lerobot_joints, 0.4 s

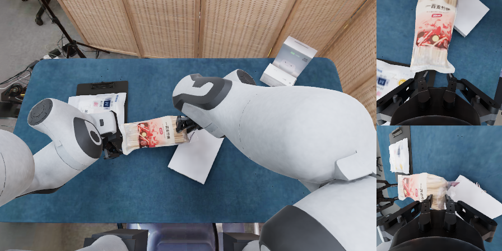R joints 30 13 -6 -138 58 144 -82, 432 11 92, -9 49 -87, 17 -85 -50, 33. L joints -13 -4 14 -162 -36 158 63, 371 246 85, 8 -23 -97, -96 -30 0, 50. Camera 146 -12 837, 38 1 -93, 3 -100 0
{"right_j1.pos": 30.1, "right_j2.pos": 12.7, "right_j3.pos": -5.9, "right_j4.pos": -137.7, "right_j5.pos": 57.9, "right_j6.pos": 143.6, "right_j7.pos": -81.5, "right_grip.pos": 39, "left_j1.pos": -13.1, "left_j2.pos": -4.3, "left_j3.pos": 14.1, "left_j4.pos": -162.3, "left_j5.pos": -36.1, "left_j6.pos": 158.2, "left_j7.pos": 62.6, "left_grip.pos": 58}

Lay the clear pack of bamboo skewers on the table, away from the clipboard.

{"right_j1.pos": 23.5, "right_j2.pos": 8.7, "right_j3.pos": -11.9, "right_j4.pos": -140.7, "right_j5.pos": 51.3, "right_j6.pos": 134.7, "right_j7.pos": -89.1, "right_grip.pos": 39, "left_j1.pos": -22.5, "left_j2.pos": -2.4, "left_j3.pos": 3.9, "left_j4.pos": -160.2, "left_j5.pos": -42.1, "left_j6.pos": 162.2, "left_j7.pos": 48.1, "left_grip.pos": 59}
